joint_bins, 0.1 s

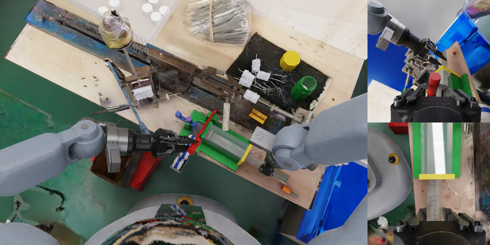R joints -125 -62 39 123 98 -18 14, 260 -247 76, -1 -2 -100, 89 -46 0, 30. L joints 34 -29 41 -107 22 -31 5, 292 -22 170, 8 -95 -29, -54 21 -82, 26. Camera 116 -6 1044, 27 2 -96, 7 -100 0

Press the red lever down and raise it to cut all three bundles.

128 128 128 128 128 128 128 36 123 126 128 128 109 131 138 61
